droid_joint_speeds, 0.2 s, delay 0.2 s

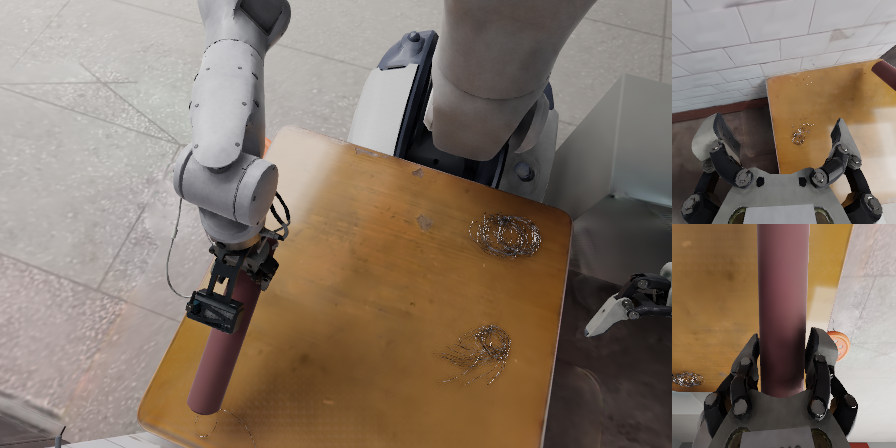R joints -31 -59 36 -64 -38 26 86, 568 -251 149, 21 -1 -98, -2 -100 0, 60. L joints 62 -61 -76 -112 58 15 -75, 561 238 359, 81 -13 -58, -16 -99 0, 126. Camera 698 -52 816, -37 -13 -92, -34 94 0

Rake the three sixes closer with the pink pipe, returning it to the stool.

[0.05, -0.08, -0.02, 0.18, 0.01, -0.06, -0.06, 0.85, 0.00, 0.00, 0.00, 0.00, 0.00, 0.00, 0.00, 0.00]
